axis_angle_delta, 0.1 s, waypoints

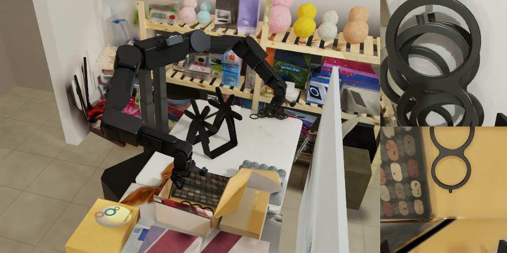R 622 -260 139, -3 0 -100, 50 -86 -1, 77. L 385 623 41, -11 3 -99, 42 -91 -7, 77. Base. Camera 1570 -962 1233, -65 51 -56, 62 79 0

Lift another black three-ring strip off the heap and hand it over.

right position: 0.7 0.0 2.4; rotation: -0.21 -0.97 -0.14 0.8; gripper: 7.8
left position: -0.2 0.2 -0.5; gripper: 7.8
base: 0.0 0.0 0.0
